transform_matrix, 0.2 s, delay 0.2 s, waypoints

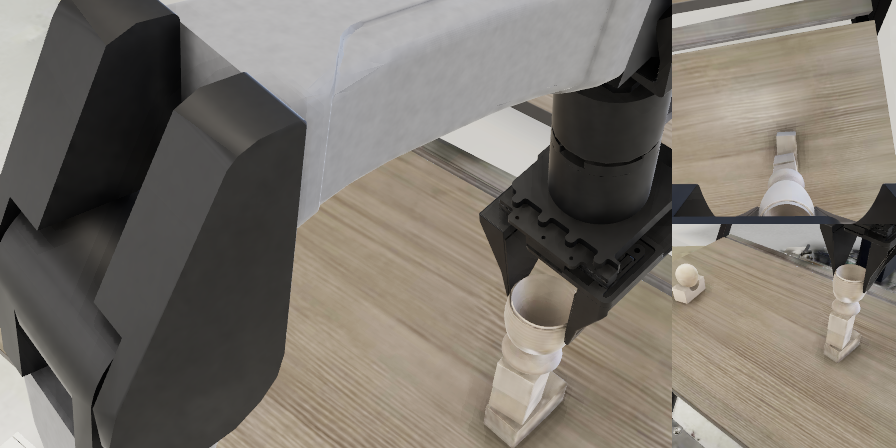R 331 -51 142, 22 -2 -97, -14 -99 -1, 44. Camera -12 -177 593, 50 45 -74, 66 -75 0
matrix: 0.964 -0.144 0.223 0.331 -0.142 -0.990 -0.025 -0.051 0.224 -0.007 -0.975 0.142; gripper: 0.044

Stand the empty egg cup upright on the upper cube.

matrix: 0.963 -0.158 0.217 0.329 -0.156 -0.987 -0.030 -0.052 0.219 -0.005 -0.976 0.141; gripper: 0.033
